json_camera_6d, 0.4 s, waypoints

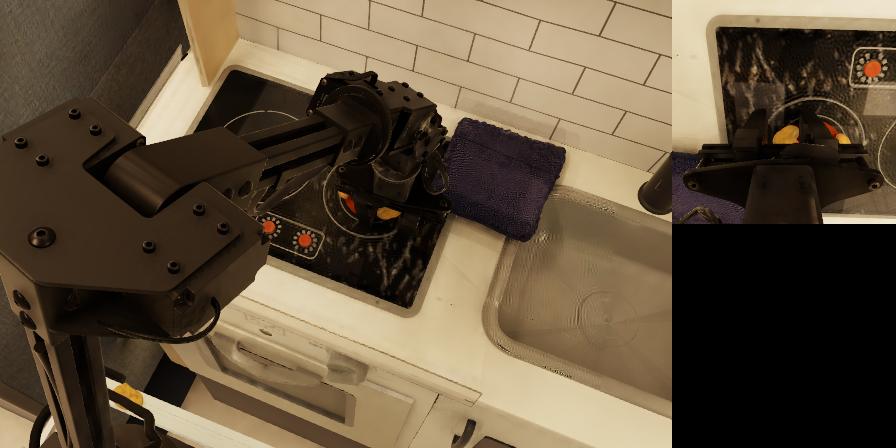R 47 -6 618, 1 45 89, -93 -32 17, 27. Camera 565, 0 -45 -89
{"arm": {"position": [0.047, -0.006, 0.618], "rotation": [-0.362, 0.835, -0.413, -0.932, -0.321, 0.169], "gripper": 0.027}}

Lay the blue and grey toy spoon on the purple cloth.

{"arm": {"position": [0.047, -0.032, 0.580], "rotation": [-0.276, 0.894, -0.353, -0.960, -0.234, 0.156], "gripper": 0.027}}
